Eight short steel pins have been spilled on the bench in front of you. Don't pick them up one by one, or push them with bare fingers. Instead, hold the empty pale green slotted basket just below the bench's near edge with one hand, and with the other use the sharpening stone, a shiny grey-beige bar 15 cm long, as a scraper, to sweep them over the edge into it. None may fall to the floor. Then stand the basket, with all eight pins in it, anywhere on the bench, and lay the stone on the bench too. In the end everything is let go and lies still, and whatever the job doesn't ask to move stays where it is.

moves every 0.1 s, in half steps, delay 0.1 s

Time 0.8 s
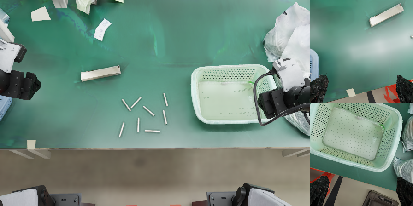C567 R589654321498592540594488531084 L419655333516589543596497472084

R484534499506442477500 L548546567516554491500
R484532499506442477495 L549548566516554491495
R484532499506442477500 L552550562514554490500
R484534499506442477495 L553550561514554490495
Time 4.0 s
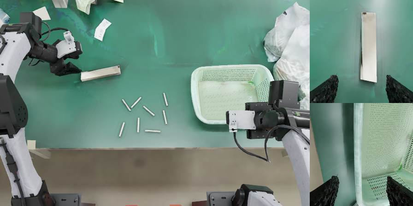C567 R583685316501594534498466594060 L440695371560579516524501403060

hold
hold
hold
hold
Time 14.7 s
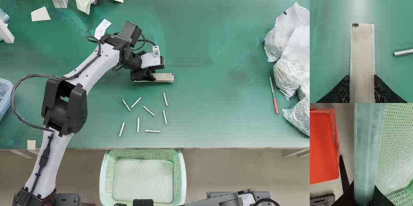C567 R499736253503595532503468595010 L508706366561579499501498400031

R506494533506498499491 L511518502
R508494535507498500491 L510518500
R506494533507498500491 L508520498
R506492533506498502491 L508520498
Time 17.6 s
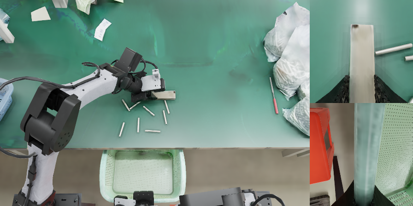C567 R500735260503594535501465594010 L510710347565576505502505400031

L497506384488502506490
L498506387490502508490
L496506386490502508490
L496506386490502508490
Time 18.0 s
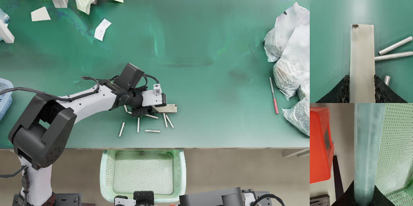C567 R500735260503594535501465594010 L511711333565576505502505400031

L493504386490502508490
L493504391490500508490
L490506391489500509490
L491504394490500508490
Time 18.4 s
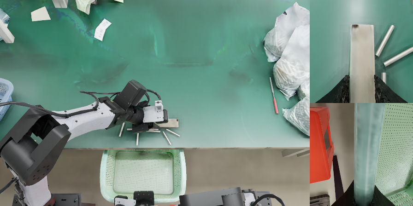C567 R500735260503594535501465594010 L512711319565576504501505400031

L489504393490500508490
L488492402490500508490
L488480409491500506490
L487450435493498507490
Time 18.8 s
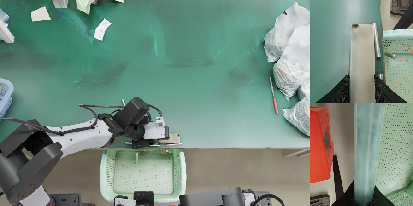C567 R500735260503594535501465594010 L512711305564577502500503400031

L487422459497496505490
L481424514
L480434561504496498490
L488446570506498495490
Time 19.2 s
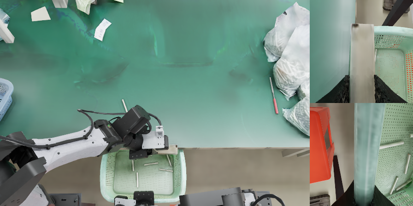C567 R500735260503594534501466594010 L509707298559581497500497400031

L483454581507500493490
L483468574505508493490
L481474577502510494490
L487472561503510492490
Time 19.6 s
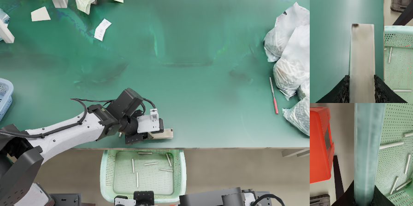C567 R500735260503594534501466594010 L505704311559581502505499400031

L488466560505510493490
L488466563503512492490
L485466577503512492490
L486468563503510492490
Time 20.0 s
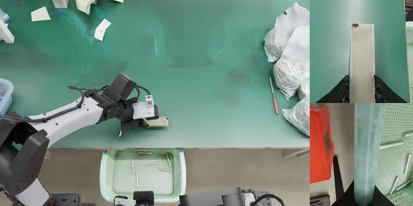C567 R500735260503594534501466594010 L501704322559581501504499400031

L482470561503510492490
L485470557500512493490
L482470572501512491490
L483470556501510491490
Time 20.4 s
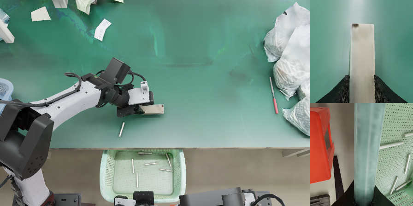C567 R500735260503594534501466594010 L498703333559581502504499400031

L479470556500508493490
L480468557500510493490
L480468571500510493490
L481470555500508493490
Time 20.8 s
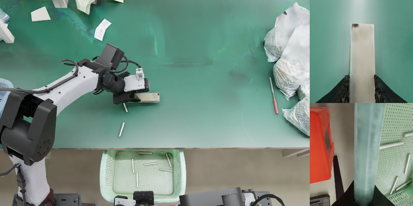C567 R500735260503594534501466594010 L494703345559580502504500400031

L476476552497508493490
L476480552497510493490
L479482558497510493490
L478504543497508493490
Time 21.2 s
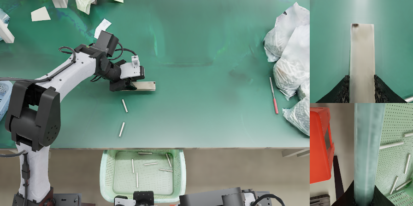C567 R500735260503594534501466594010 L490703356559580503503501400031

L481522521497508493490
L492536494496508492490
L500538486497508491490
L503522468498506492490
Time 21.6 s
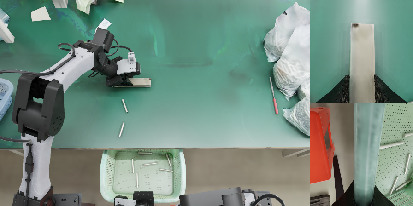C567 R500735260503594534501466594010 L487709361559581502503500400031

L505510455500506493490
L501504432
L499504410494504501490
L500506388488504504490
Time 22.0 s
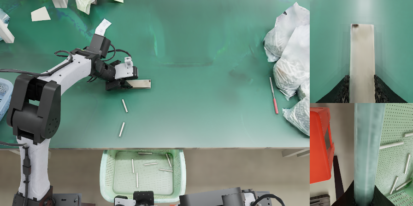C567 R500735260503594534501466594010 L487711359564576506502506400031

L501506382485504507490
L502506380485504507490
L502506380485502507490
L499506382485502507490
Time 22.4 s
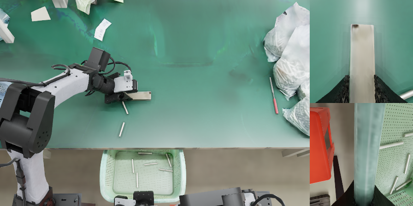C567 R500735260503594534501466594010 L487711346565576506502506400031

L497506384485502507490
L495506387487502508490
L493504386487500508490
L493504386488500506490
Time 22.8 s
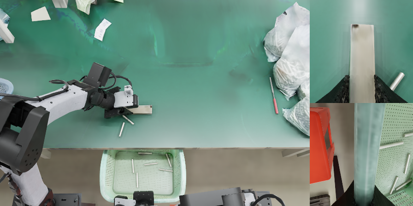C567 R500735260503594534501466594010 L488711332565576505501505400031

L492504388488500506490
L492504395490500508490
L493504398490498508490
L493504398491498506490
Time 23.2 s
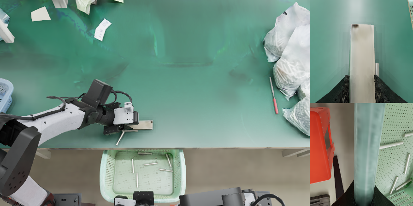C567 R500735260503594534501466594010 L488711317564576503500504400031

L491504397491498506490
L489488410491498506490
L486472422493498507490
L463444462494498505490
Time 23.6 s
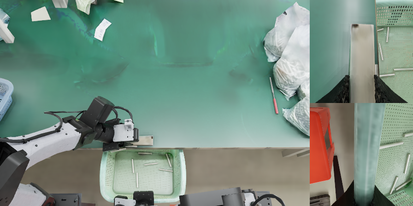C567 R500735260503594534501466594010 L488711303564577501499502400031

L441420498
L415404531
L404392551
L399386547503508495490
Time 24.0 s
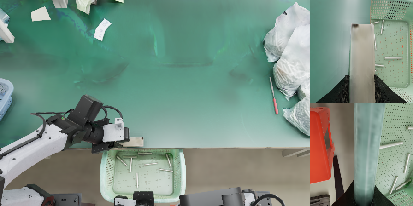C567 R500735260503594534501466594010 L478703304560580502505499400031

L398388534502514494490
L409398515500518493490
L421408506496520492490
L457440485491520492490
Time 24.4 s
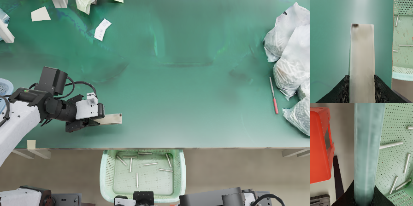C567 R500735260503594534501466594010 L461689317559580508508504400031

L486462471491518492490
L504472462492514490490
L512472469494510488490
L510472478495508489490
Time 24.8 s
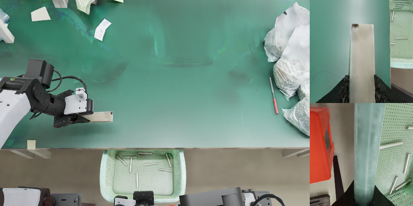C567 R500735260503594534501466594010 L455686317559581504504502400031

L511472481497506491490
L507474486498504492490
L506478492499502494490
L503484495
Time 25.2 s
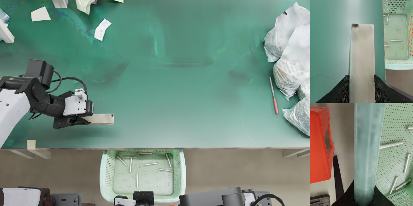C567 R500735260503594534501466594010 L456684315562579500501500400031

L502488497
L499494497
L498496499
hold
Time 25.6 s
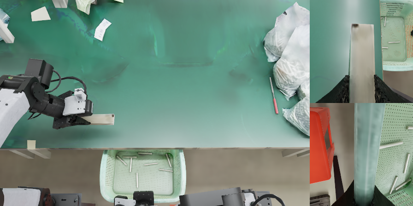C567 R500735260503594534501466594010 L457683314563578500501499400031

hold
hold
hold
R501500477 L497506508
R501502452 L495510514500496500490
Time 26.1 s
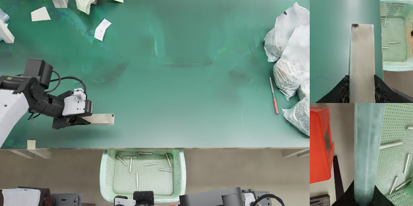C567 R500735260503594534501466594010 L457682314563578500501500400031

R501500428 L491516523
R505502409 L488522531500494500490
R511504432 L490522532500494500490
R516476463499508494491 L488528538502492501490
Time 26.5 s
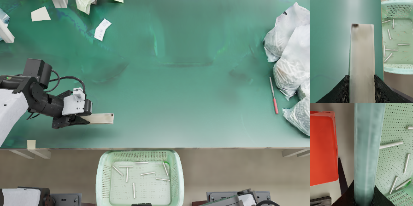C567 R497734249499594535499465594010 L456683315563578501502499400031

R521446488499508494491 L490530542502492501490
R521428495499508494491 L488532545502490501490
R516404494498506496491 L484536547500490500490
R508390496 L483536549500488500490
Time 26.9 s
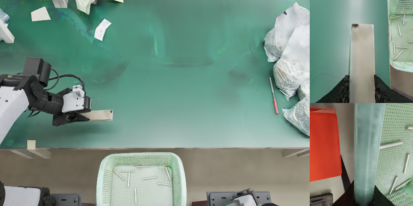C567 R499730246502593536500464593010 L455685319563578503504500400031

R508386496 L484536552500488500490
R516414499 L489530544500490500490
R522416500 L488528545500490500490
R525414503499502494491 L485530546500488500490
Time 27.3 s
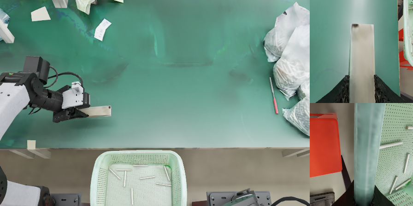C567 R497716245500594535501465594010 L453689323563578505508500400031

R520398502 L482534551500488500490
R516412501 L486530541500490500490
R520416521 L487532544500490500490
R528424544 L487532547502488501490
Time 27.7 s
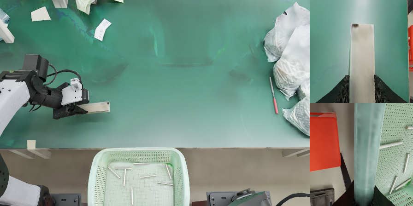C567 R497704245501594535501465594010 L452691327563578507511500401031

R531422558 L484536552500486500490
R527436577 L482540551499486502490
R525454583 L483540549499488502490
R528472590 L483538546501488503490
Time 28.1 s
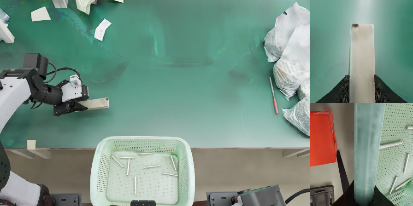C567 R499696254502594534504466594010 L450694332562578509515500401031

R529488566501494496491 L486532539501490503490
R528496565501492496491 L485534536501490503490
R522498566500492500491 L486536534501490503490
R520498580499492502491 L483540535499490502490
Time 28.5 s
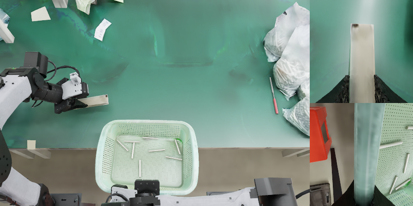C567 R503694266506594535503465594010 L449697335562577511518500402031

R512494564498494506491 L485536529499492502490
R505494564499492509491 L486536527499492502490
R503496566499490509491 L489534526501492503490
R506498579500490510491 L490538525501494503490
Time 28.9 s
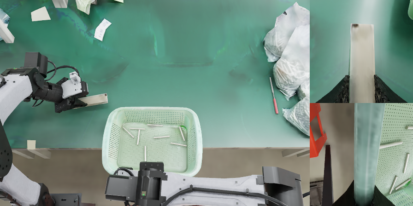C567 R506694278508594534503466594010 L448699337562577512519500402031

R505496564500494510491 L490536522498494503490
R501496562499492512491 L490540518498494503490
R499494565499490512491 L489542516498494503490
R499494579499490512491 L489544516498494503490
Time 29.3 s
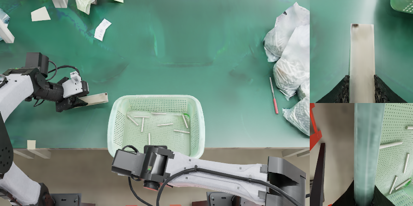C567 R510695289510594534502466594010 L448701338562577513520501402031

R497494564500494514491 L488544514496494502490
R492500560500492514491 L489544509496494502490
R487504564500490514491 L490544508496494502490
R487508569499490516491 L491546506496494502490
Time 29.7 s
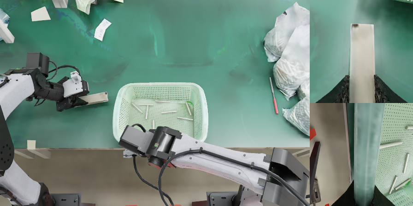C567 R513694301510593534502466594010 L448702340562577514520502402031

R487530564497492515491 L492550502493494503490
R480550550497492515491 L491552499493494503490
R470560526495490514491 L491554496492494502490
R472562510495490514491 L492554494491494503490
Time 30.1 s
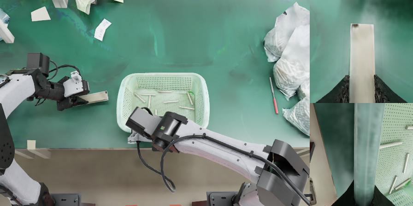C567 R516697310510593535502465594010 L448704341562577515521503402031

R471550504497492515491 L491552496491494503490
R477548499495494514491 L492552494492494502490
R482542495493494510491 L492548494493496503490
R484536491492494509491 L490546493493496503490
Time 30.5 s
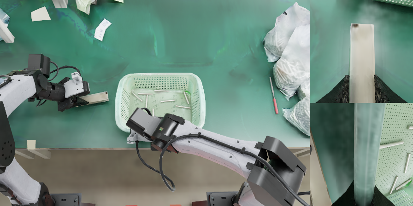C567 R514702312507593537502463593010 L448706341562577515521503402031

R484534491492494509540 L492542494493494503529
R485532490490496508540 L492540494493496503529
R485530490490496508539 L490540493491496503525
R487526491492496509512 L491540492491496503500
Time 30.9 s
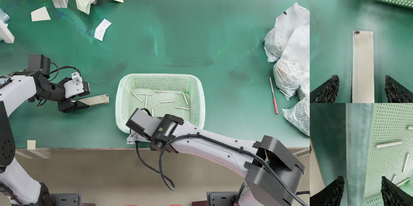C567 R514703313507593537501463593051 L448706341562577516521504402058

R488522489492496509506 L492538490491496503500
R490516490493498507500 L494528491493496503500
R490508493494498505500 L495516497
R495504497 L494506501
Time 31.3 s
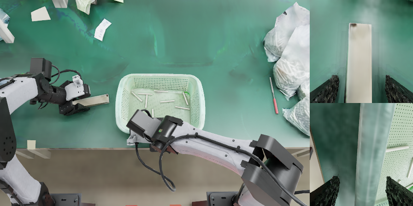C567 R513705312504593535501465594059 L448710340562577514522500402058

R498478489 L488484499
R503454482 L481464496
R503412468 L470428491
R501368457 L462392491
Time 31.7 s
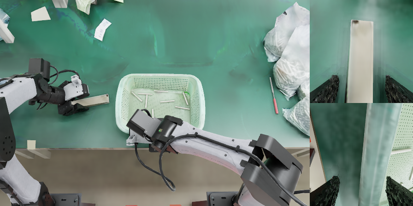C567 R512705311504594533500467594059 L446710340562577514524498403058

R496348453504502505500 L465374495505504503500
R502354451 L469374488507506505500
R518406459 L485414480503508502500
R526448469497506493500 L497448473499508502500
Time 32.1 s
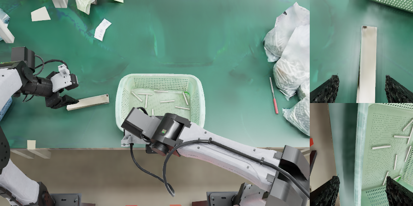C567 R509688307499594535501465594059 L440696342561577517526500404058

R526472479498504492500 L501466477499508502500
R517472485 L503468485502506501500
R511470488 L503468492504506501500
R510470490 L501466496506506502500
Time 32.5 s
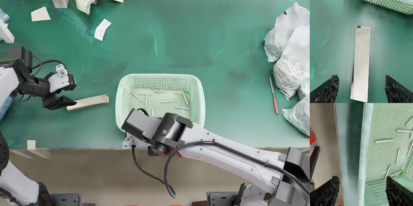C567 R511686304503595532500468595059 L440695339561578513525497403058

R506470492 L501468498508504503500
R504474498 L502474501506502502500
R503482502 L501486498
R504492505
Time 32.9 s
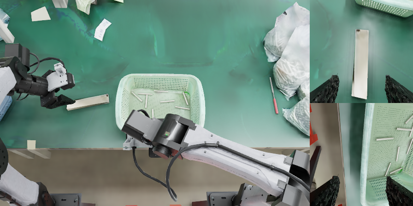C567 R511683303502595532501467595059 L439691339561578515524500403058

R502500504 L501506498
L502506501
L499506502
L499504502
